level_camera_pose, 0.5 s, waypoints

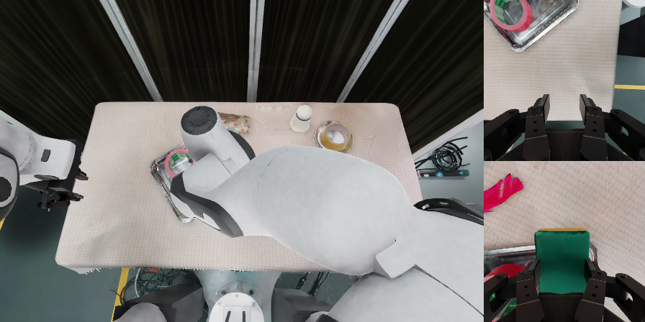R -86 750 252, -1 100 1, 46 1 -89, 50. L -380 573 164, -1 100 0, -2 0 -100, 38. Camera 846, -1 93 36, 100 1 0
R479688313499600501546501411050 L405643291499600500498500400038

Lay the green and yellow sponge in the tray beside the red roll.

R463699302500600500557500418009
